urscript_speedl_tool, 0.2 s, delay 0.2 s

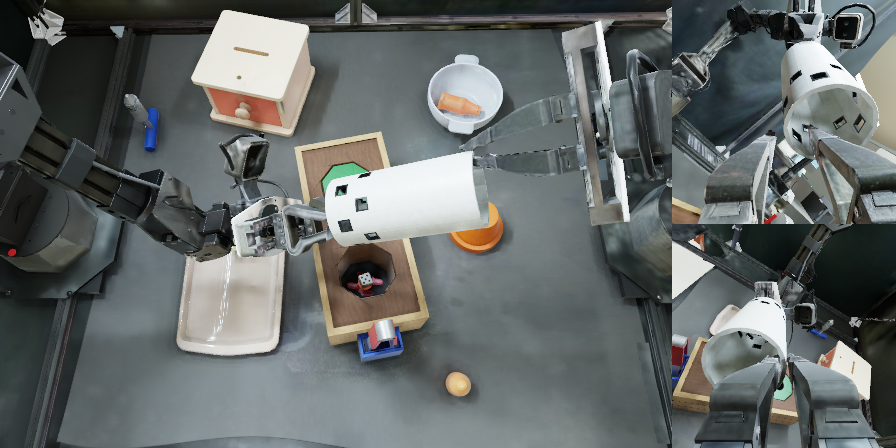R 110 367 212, -91 42 2, -19 -46 87, 5. L 7 471 189, 91 -41 -5, -38 -78 -49, 25. Camera 696, -3 93 37, 100 4 0

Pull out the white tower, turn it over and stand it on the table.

speedl(in_tool([0.000, 0.000, 0.000, 0.00, 0.00, 0.00]), a=5) # right
rq_move(255) # right
speedl(in_tool([0.003, 0.012, -0.140, 0.10, -0.13, 0.07]), a=5) # left
rq_move(141) # left
